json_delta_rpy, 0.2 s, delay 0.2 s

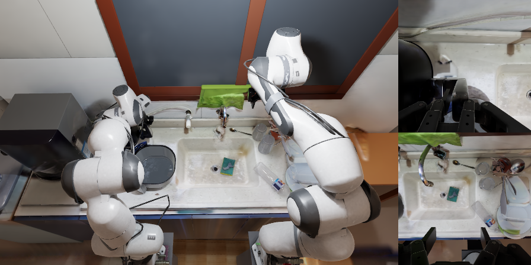R 493 -228 517, 1 -1 -100, -2 -100 1, 72. L 601 337 221, 15 -10 -98, -1 -100 10, 24. Camera -124 42 1277, 54 0 -84, -1 -100 0

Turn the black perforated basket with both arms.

{"right": {"position": {"x": -1.0, "y": 11.2, "z": 0.6}, "rotation": {"roll": -0.3, "pitch": -0.4, "yaw": -4.6}}, "left": {"position": {"x": -3.0, "y": -5.3, "z": 24.8}, "rotation": {"roll": -4.1, "pitch": 0.1, "yaw": 0.0}, "grip": 0.00}}
